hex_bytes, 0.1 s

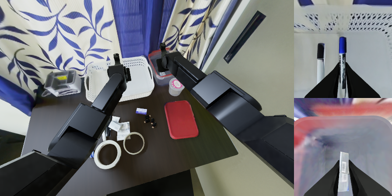R 89 518 511, -16 84 52, 96 0 29, 22. L -139 520 427, -10 86 50, 98 0 19, 15. Base. Camera 553, 0 86 50, 100 0 0

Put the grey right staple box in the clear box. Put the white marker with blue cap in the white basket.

80A7F48068058117FEDE88077FF80C8057FD7F1E77800800800
